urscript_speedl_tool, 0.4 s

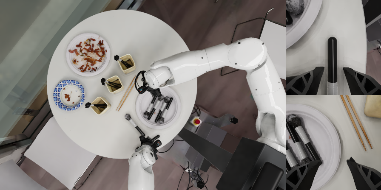R 26 993 91, -13 98 -13, -56 3 82, 41. L 51 1085 -206, 21 97 14, 56 0 -83, 29. Camera 1112, 0 100 6, 100 0 0

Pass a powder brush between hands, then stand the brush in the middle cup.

speedl(in_tool([0.016, -0.004, -0.047, 0.13, 0.08, 0.00]), a=5) # right
rq_move(107) # right
speedl(in_tool([-0.003, -0.002, 0.020, 0.01, 0.01, -0.02]), a=5) # left
rq_move(255) # left
